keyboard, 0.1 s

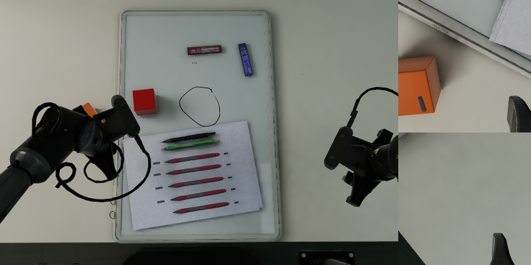R 332 740 67, 1 100 0, 49 -1 87, 39. L -194 755 117, -1 100 2, 49 2 -87, 16. Camera 865, 1 98 20, 100 -1 0

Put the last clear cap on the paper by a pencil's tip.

L> a10 r1 w10 q2
